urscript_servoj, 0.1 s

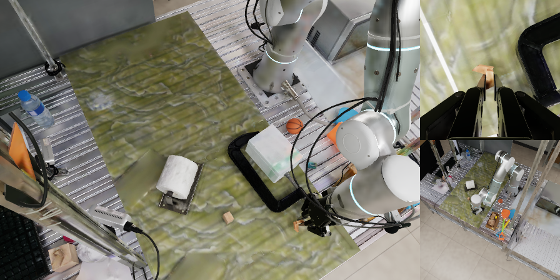R joints 76 -32 1 114 -18 51 -70, 528 -265 50, -8 -18 -98, -94 33 2, 11. Camera 536 -654 1003, -37 26 -89, 49 87 5
servoj([1.3315, -0.5625, 0.0213, 1.9895, -0.3225, 0.8954, -1.2167])
rq_move(225)

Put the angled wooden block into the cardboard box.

servoj([1.3548, -0.4546, 0.0756, 2.0379, -0.3078, 0.8550, -1.2409])
rq_move(254)
